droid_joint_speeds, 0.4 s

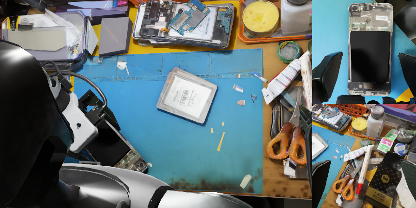R joints 10 -37 -68 -50 16 74 84, 177 -267 190, 74 36 -57, 42 -91 -3, 82. L joints -39 73 -49 -34 -4 10 -75, 127 100 45, -34 -37 -87, -75 66 2, 70. Camera 5 -201 729, 26 28 -92, 13 -96 -26

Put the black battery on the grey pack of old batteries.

[0.00, 0.00, 0.00, 0.00, 0.00, 0.00, 0.00, 0.00, 0.04, 0.00, -0.01, 0.13, 0.04, -0.17, 0.03, 0.15]
